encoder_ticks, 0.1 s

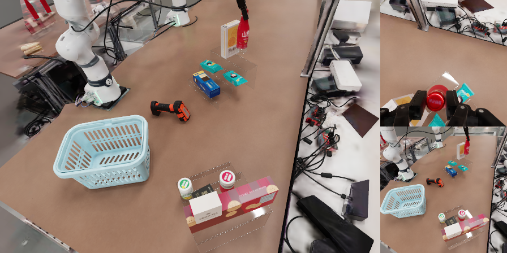R joints 15 16 10 -88 -7 124 13, 678 296 380, 32 10 -94, 28 -96 0, 28. Camera 887 -608 738, -36 56 -75, 90 41 -12
2224,2233,2167,1045,1970,3459,2192,28

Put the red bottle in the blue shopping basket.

2181,2130,2162,906,2004,3507,2129,0
